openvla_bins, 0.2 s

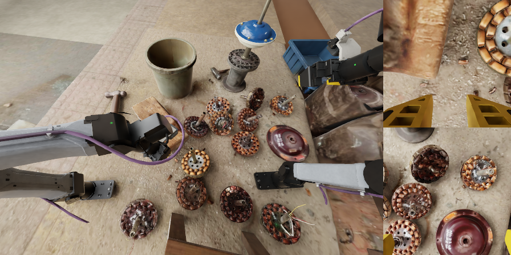R 415 -153 430, -4 0 100, 100 -5 4, 93. L -111 87 504, 24 30 92, 76 53 -37, 26. Camera 617, 3 -45 -89

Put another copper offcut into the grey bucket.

128 128 128 128 128 128 255 130 151 131 127 127 128 71
